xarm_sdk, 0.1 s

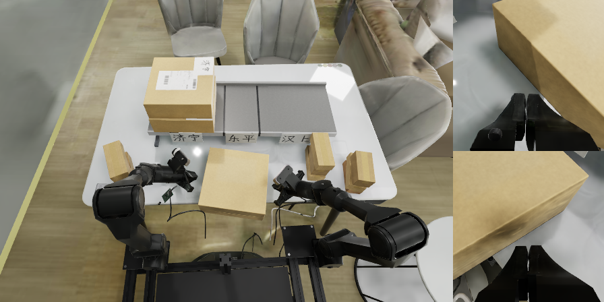R 223 -143 66, 43 46 -77, 75 -66 3, 0. L 269 179 62, 30 -61 -73, -80 -58 16, 0. Camera -136 49 954, 50 0 -87, -1 -100 -1
right.set_servo_cartesian([223.3, -143.3, 66.1, 177.9, -39.4, 50.3])
right.set_gripper_position(0)
left.set_servo_cartesian([269.1, 178.7, 61.6, 167.9, -41.6, -45.9])
left.set_gripper_position(0)

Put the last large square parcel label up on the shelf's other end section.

right.set_servo_cartesian([215.0, -136.5, 56.0, 182.1, -37.7, 49.4])
right.set_gripper_position(2)
left.set_servo_cartesian([259.8, 174.8, 52.2, 163.6, -40.3, -44.6])
